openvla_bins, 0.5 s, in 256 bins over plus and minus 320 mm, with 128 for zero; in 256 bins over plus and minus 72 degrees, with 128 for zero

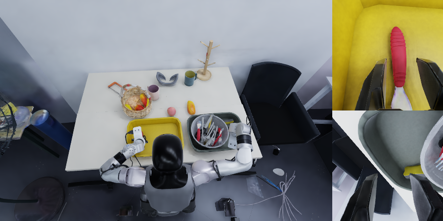R 403 134 1020, 39 26 88, -87 -20 44, 33. L -156 165 1131, -4 -18 98, 99 -16 1, 32. Camera 1071, 0 -55 -83

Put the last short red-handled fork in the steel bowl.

128 128 128 128 128 128 104 128 129 132 125 129 127 88
